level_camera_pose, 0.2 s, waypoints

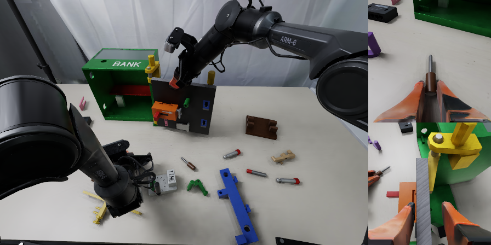R -27 262 449, -59 77 24, 29 -8 95, 36. L -202 468 320, -35 47 81, 91 0 40, 13. Camera 481, 0 70 72, 100 0 0
R493565362441577524529492595036 L450617330465547581591500540013

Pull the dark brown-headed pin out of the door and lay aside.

R494568360443580519528498596036 L450617330464547581591500541000
